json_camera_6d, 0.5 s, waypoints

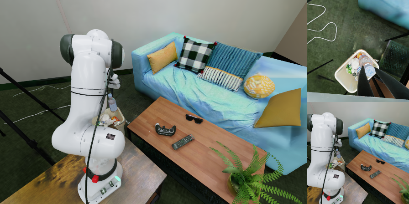R -361 -56 1139, -1 72 69, 96 20 -18, 32. Camera 873, 2 -71 -70
{"arm": {"position": [-0.361, -0.056, 1.139], "rotation": [0.268, -0.666, 0.696, 0.963, 0.195, -0.184], "gripper": 0.032}}

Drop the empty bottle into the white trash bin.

{"arm": {"position": [-0.378, -0.011, 1.190], "rotation": [0.268, -0.668, 0.694, 0.963, 0.200, -0.180], "gripper": 0.000}}
